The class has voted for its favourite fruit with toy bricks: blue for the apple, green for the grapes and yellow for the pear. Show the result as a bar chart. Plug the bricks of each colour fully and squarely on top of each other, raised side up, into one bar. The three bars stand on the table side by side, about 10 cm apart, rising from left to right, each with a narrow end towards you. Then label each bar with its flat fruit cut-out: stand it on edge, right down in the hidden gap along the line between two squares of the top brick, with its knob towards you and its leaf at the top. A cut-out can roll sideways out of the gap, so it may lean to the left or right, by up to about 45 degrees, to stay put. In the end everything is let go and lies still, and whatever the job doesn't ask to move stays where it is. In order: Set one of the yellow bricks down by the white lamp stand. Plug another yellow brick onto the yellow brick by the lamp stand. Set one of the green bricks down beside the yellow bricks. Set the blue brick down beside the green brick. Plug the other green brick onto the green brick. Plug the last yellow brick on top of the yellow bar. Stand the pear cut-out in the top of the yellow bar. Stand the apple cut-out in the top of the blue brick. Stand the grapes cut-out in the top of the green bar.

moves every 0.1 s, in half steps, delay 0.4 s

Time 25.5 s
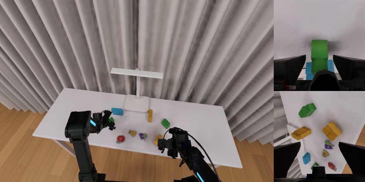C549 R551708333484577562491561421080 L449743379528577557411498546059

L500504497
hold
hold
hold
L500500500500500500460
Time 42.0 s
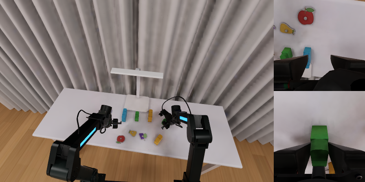C549 R558744375480594529419501441029 L457710357506594535400505505048

hold
R498468501
R498436501
R478396507500512503490
R457378510499522506490
R424388513496540508490
R404404516492552509490
R383436522489562509490
R377458527489566509490
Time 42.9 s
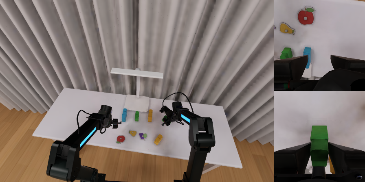C549 R556731376480593531417500445029 L457710357506594535400505505048

R375492528490564503490
R378508531492562499490
R384530534495552491490
R393544532499542486490
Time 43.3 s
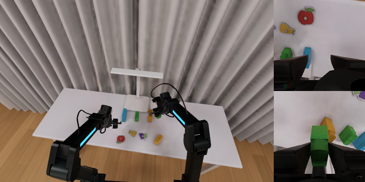C549 R536713381483593533405493471029 L457710357506594535400505505048

R430554524502528483490
R461554515503516485490
R494540512504510489490
R507530509504506492490
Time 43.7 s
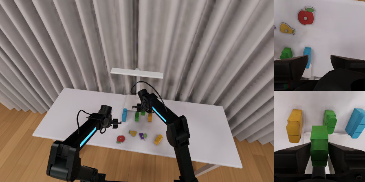C549 R510716388493594533400492502029 L457710357506594535400505505048

R508514507504502495490
R508506507504502495490
R506502505504502495490
R506500505504502495490
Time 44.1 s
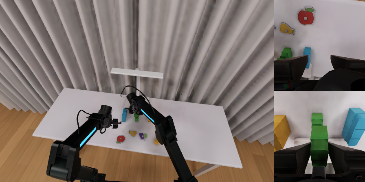C549 R501726389502594533401498510029 L457710357506594535400505505048

R506500505504502495490
R506500505
R505500504
hold
hold
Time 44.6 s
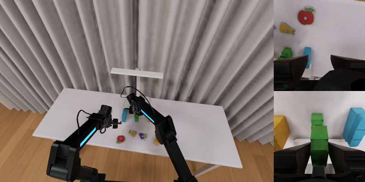C549 R501727390502594533401499510029 L457710357506594535400505505048

hold
hold
R498506501
R498512501
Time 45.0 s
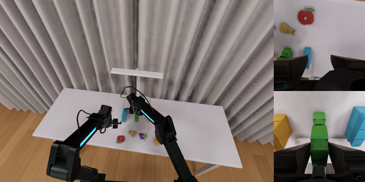C549 R502727390504594534401501511029 L457710357506594535400505505048

R497516500
R500518497
R502518499
R502516499
R500516500
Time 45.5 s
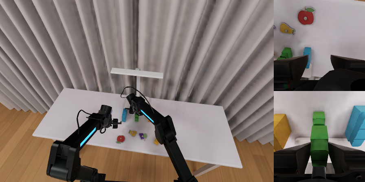C549 R502728391504594535401500511029 L457710357506594535400505505048

R500518500
R502518499
R500518497
R500518497
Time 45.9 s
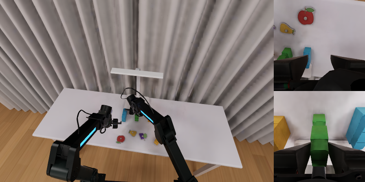C549 R502731390504594535401500511029 L457710357506594535400505505048

R502518499
R502512499
R499506498
R500506497
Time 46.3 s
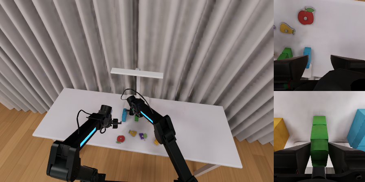C549 R502733390504594535401500511029 L457710357506594535400505505048

R500506497
R500506497
R500506497
R500506497
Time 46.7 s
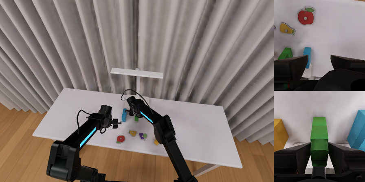C549 R502734390505593535401501511029 L457710357506594535400505505048

R500504497
R500504497
R500504497
R500504497
R500500500
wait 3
R499500498500500500520
R499500498500500500520
R499500498500500500517
R500494503
R500494503
